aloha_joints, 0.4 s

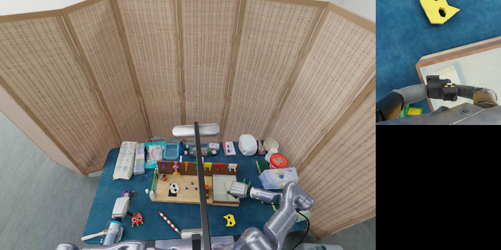R joints 44 -61 -11 -79 -120 61 -2, 341 -276 110, -5 0 -100, 37 93 -2, 32, tips -12 99 119, -23 132 135, -28 81 85, -45 82 78, -63 85 73. L joints -2 -62 1 -107 91 85 6, 293 327 190, 36 -59 -72, 92 8 39, 103, tips 0 66 143, 9 159 146, 16 84 79, 34 90 74, 51 88 66. Camera -105 22 1252, 69 -2 -73, -5 -100 -2
[-0.040, -1.082, 0.021, -1.865, 1.595, 1.489, 0.104, 1.00, 0.000, 0.066, 0.143, 0.009, 0.159, 0.146, 0.016, 0.084, 0.079, 0.034, 0.090, 0.074, 0.051, 0.088, 0.066, 0.769, -1.058, -0.198, -1.372, -2.095, 1.065, -0.038, 0.31, -0.012, 0.099, 0.119, -0.023, 0.132, 0.135, -0.028, 0.081, 0.085, -0.045, 0.082, 0.078, -0.063, 0.085, 0.073]

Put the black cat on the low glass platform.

[-0.040, -1.082, 0.021, -1.865, 1.595, 1.489, 0.104, 1.00, 0.000, 0.066, 0.143, 0.009, 0.159, 0.146, 0.016, 0.084, 0.079, 0.034, 0.090, 0.074, 0.051, 0.088, 0.066, 0.893, -1.051, -0.270, -1.309, -2.152, 1.036, 0.182, 0.00, -0.012, 0.099, 0.119, -0.023, 0.132, 0.135, -0.028, 0.082, 0.085, -0.045, 0.082, 0.078, -0.063, 0.085, 0.073]
